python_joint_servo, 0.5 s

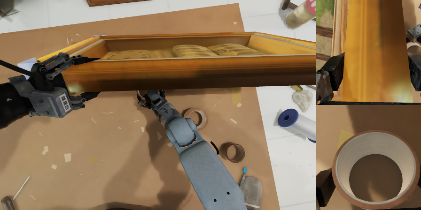R joints -35 91 -24 34 19 -4 -8, 561 120 20, 55 53 -64, 70 -72 0, 89. L joints 56 -34 -15 -107 3 8 47, 515 194 367, 54 -56 -63, -81 -14 -57, 66. Camera 436 52 701, 8 0 -100, 13 -99 1
right.servo_j([-0.605, 1.587, -0.411, 0.600, 0.337, -0.067, -0.139])
right.gripper.move(0.089)
left.servo_j([0.970, -0.594, -0.266, -1.860, 0.059, 0.135, 0.826])
left.gripper.move(0.066)

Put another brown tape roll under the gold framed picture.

right.servo_j([-0.605, 1.585, -0.411, 0.602, 0.341, -0.066, -0.138])
right.gripper.move(0.101)
left.gripper.move(0.028)
